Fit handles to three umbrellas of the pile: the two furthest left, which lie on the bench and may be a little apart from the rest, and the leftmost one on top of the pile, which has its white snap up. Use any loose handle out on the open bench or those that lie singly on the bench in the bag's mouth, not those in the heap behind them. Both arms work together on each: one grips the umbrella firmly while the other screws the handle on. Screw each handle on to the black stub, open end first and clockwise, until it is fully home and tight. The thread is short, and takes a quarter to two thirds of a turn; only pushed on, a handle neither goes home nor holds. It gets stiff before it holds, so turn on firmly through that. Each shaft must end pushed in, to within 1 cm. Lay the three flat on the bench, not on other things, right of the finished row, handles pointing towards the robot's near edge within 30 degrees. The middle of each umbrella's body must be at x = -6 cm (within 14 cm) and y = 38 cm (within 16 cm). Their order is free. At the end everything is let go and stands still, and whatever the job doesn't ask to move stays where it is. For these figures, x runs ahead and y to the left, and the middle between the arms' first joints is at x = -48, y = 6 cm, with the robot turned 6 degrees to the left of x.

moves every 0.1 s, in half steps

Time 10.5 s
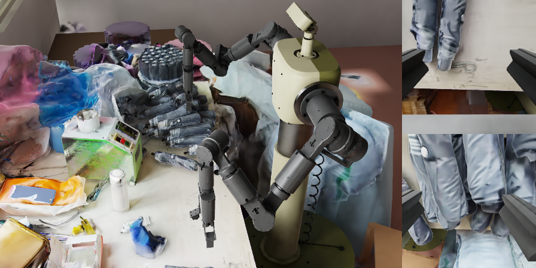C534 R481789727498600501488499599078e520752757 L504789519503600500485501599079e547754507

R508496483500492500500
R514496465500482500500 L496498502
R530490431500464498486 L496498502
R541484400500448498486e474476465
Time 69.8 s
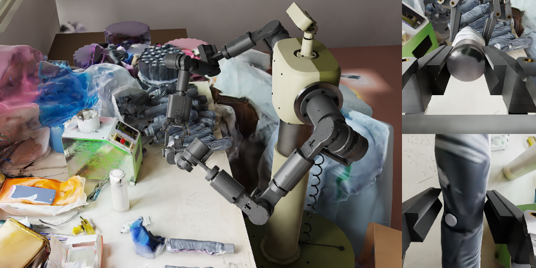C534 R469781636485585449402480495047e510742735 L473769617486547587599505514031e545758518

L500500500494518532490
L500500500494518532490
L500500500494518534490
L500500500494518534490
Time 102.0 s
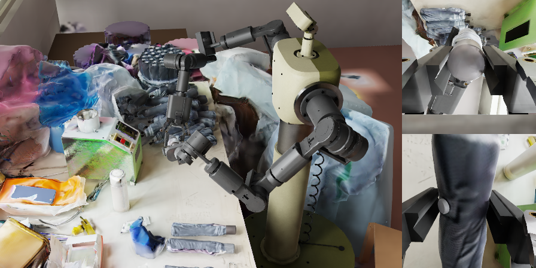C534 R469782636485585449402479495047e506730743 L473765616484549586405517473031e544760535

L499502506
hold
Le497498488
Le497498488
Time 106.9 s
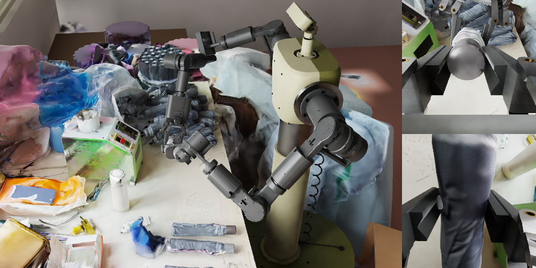C534 R468782637484585450402479495043e506729743 L472766618486550585599501516031e542754517

hold
hold
L500502500496512520490
L500500500494522536490
L500500500495516526490
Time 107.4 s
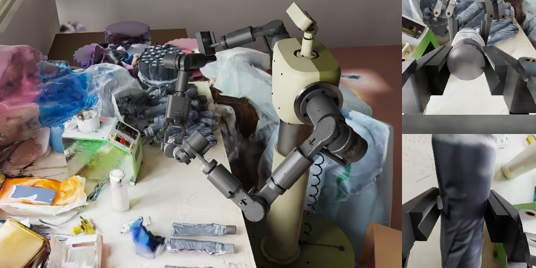C534 R468782637484585450402479495043e506729743 L472766618486550585598517506032e541754517

hold
hold
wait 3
L500500500498508514490
L500500500497516530490
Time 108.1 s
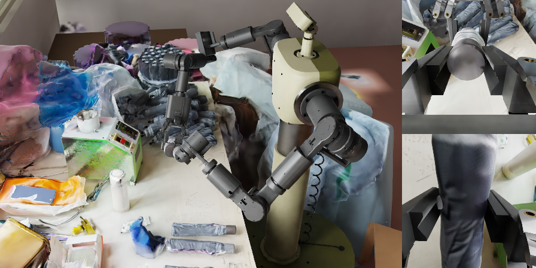C534 R468782637484585450402479495043e506729743 L472767618486550585597523503031e541754517

L502500500494520536490
L500500500500500500490
L500500500500500500490
hold
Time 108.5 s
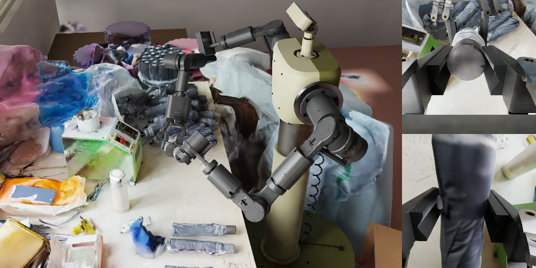C534 R468782637484585449402479495043e506729743 L472767618486550585596528500031e542754516

hold
hold
L500500500496512520490
L500500500494520536490
L500500500494518532490
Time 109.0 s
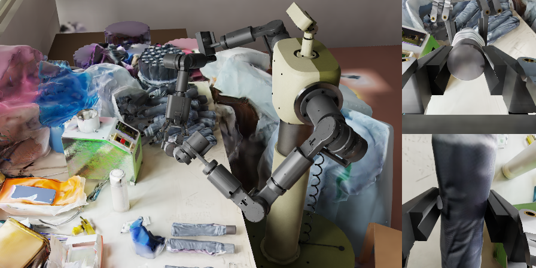C534 R468782637484585450402479495043e506729743 L472767618486550585596529499031e542754516

L500500500495518530490
L500500500495518530490
L500500500495518530490
L500500500495518530490
L500500500495518530490
L500500500495518530490
L500500500495518530518
L500500500495516530518
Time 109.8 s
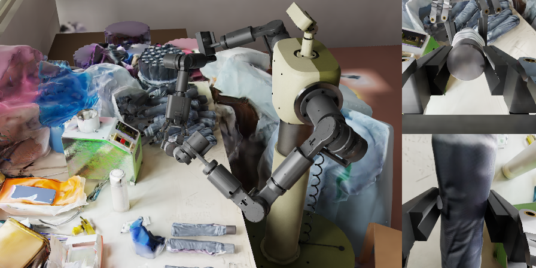C534 R468782636484585449402479495043e506729743 L472766618485550585590542490038e542754516

L500500500495514526517
L498498500505486476505
L500500500505486476500
L500500500505488476500
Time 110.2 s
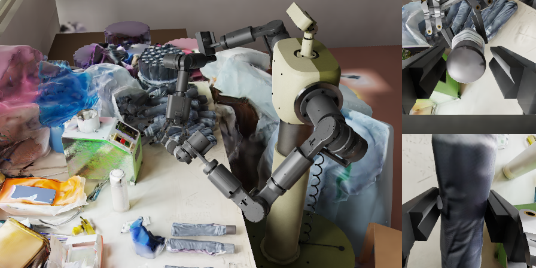C534 R468782636485585449402480495043e506729743 L472767618486551585584552483047e542754516

L500500500505488476500
L501494488505486476500
L502488478504488480500
L507476457502490484513
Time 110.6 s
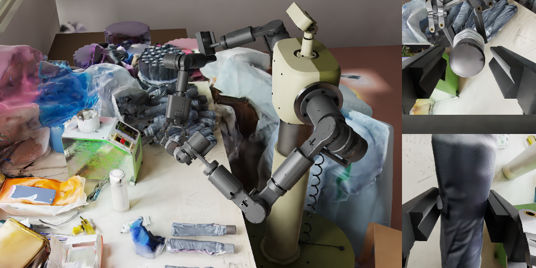C534 R468782636485585449402480495043e506729743 L473764615485550585586549486049e542753514

L511464437502490484513
R502500498501492506490 L507470438505484470516
R502500496503484510490 L506480446509476457510
R503502490506466521490 L502502468511462435508
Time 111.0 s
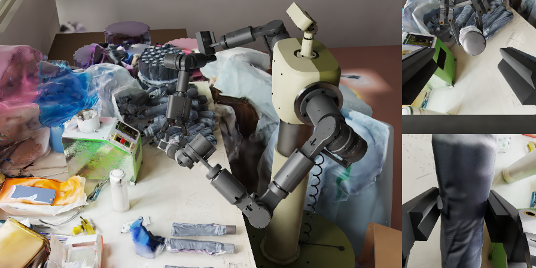C534 R469782636484585449405473484043e506729742 L474759603485550585594535496065e544751507

R506504485509450531490 L498524486514450413500
R511504475510442535490 L497530492517446407500
R516506468512436540490 L497530492516446409500
R521508454511434542490 L497530492516448409505
